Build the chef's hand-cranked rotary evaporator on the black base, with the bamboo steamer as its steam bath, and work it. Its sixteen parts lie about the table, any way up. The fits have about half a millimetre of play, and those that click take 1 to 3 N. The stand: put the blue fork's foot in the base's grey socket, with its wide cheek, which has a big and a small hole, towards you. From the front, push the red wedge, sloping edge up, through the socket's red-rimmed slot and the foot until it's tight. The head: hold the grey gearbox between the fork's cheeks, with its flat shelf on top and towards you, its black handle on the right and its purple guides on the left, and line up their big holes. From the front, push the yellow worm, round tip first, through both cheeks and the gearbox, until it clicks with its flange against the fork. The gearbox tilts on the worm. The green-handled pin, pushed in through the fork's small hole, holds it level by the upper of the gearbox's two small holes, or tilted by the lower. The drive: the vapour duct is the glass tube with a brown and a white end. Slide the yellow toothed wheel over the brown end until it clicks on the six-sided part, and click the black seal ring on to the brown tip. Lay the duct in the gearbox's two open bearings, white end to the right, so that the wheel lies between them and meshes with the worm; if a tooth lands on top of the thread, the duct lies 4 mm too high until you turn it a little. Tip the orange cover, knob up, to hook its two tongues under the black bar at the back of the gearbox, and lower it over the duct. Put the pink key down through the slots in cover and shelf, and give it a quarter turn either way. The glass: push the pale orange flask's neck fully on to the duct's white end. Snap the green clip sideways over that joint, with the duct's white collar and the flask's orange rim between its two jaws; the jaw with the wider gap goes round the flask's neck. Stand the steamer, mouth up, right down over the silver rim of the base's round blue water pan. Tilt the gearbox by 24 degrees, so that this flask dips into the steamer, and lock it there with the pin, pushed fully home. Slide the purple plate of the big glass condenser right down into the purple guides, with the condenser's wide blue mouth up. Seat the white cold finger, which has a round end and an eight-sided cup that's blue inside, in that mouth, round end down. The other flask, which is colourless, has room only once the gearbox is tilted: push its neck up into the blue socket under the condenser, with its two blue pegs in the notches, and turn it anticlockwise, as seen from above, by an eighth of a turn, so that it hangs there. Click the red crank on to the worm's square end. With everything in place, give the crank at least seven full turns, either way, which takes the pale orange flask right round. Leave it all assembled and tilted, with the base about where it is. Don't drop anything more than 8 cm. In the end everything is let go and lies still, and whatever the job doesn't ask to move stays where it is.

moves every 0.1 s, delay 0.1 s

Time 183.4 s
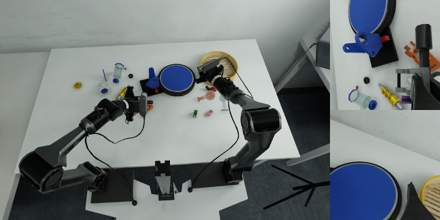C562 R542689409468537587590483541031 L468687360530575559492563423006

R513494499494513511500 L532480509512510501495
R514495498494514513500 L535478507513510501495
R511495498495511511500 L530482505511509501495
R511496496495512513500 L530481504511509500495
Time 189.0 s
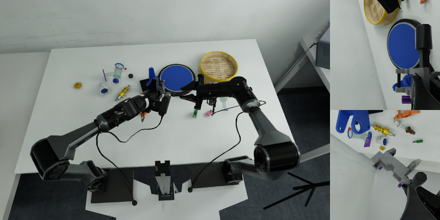C562 R512669357417550523485519403031 L490672363543558569474581447006

R498496497
R499498499
hold
hold
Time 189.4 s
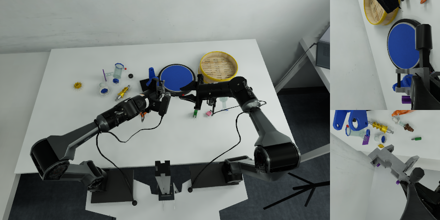C562 R511668356416549522486519403031 L490672363543558569474581447006

hold
R492505503
R486509506501501500500
R484511509
R486514511500503499500
R489516510
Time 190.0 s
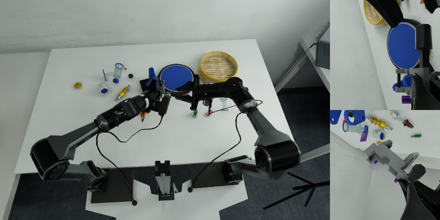C562 R507668356415548522486520403031 L490672363543558569474581447006

R491515508
R493514507
R494513507
R496512506
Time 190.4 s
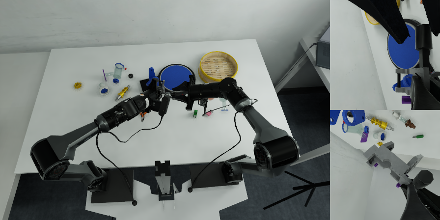C562 R503671357415548522486520403031 L490672363543558569474581447006

R496512506
R496512506
R496512505
R498511505
